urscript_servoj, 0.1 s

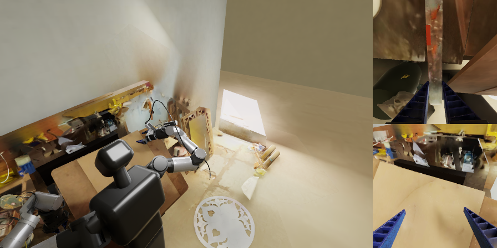R joints 43 -61 -72 -122 -125 50 -125, 341 -420 275, 90 35 -27, 37 -93 4, 103. L joints -53 80 -33 -130 85 94 25, 314 244 50, 17 0 -98, 3 -100 0, 25. Camera -577 348 1082, 47 -72 -52, -84 -55 0
servoj([0.7531, -1.0561, -1.2510, -2.1316, -2.1899, 0.8713, -2.1842]) # right
rq_move(0) # right
servoj([-0.9257, 1.3931, -0.5810, -2.2747, 1.4750, 1.6432, 0.4344]) # left
rq_move(193) # left

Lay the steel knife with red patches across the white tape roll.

servoj([-1.0314, 1.3458, -0.6526, -2.2512, 1.4784, 1.7035, 0.1039]) # left
rq_move(255) # left
